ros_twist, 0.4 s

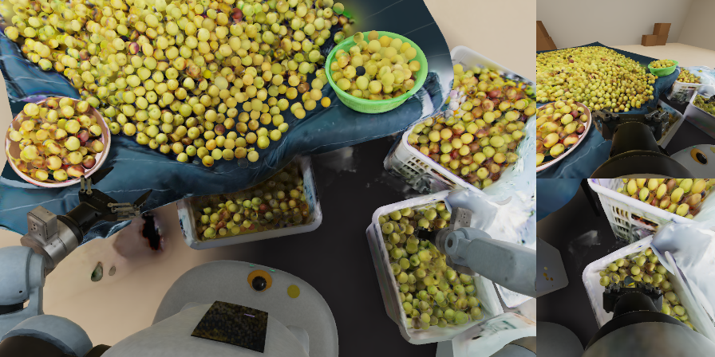R 378 -461 239, 21 1 -98, 0 -100 -1, 32. L 301 316 573, 78 -25 -58, -30 -95 0, 104. Camera 175 -23 1357, 24 5 -97, 21 -98 0

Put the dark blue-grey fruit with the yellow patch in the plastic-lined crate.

right_twist: {linear: {x: 0.013, y: -0.004, z: -0.041}, angular: {x: 0.00, y: 0.00, z: 0.00}}
right_gripper: {position: 0.028}
left_twist: {linear: {x: 0.000, y: 0.000, z: 0.000}, angular: {x: 0.00, y: 0.00, z: 0.00}}
left_gripper: {position: 0.104}
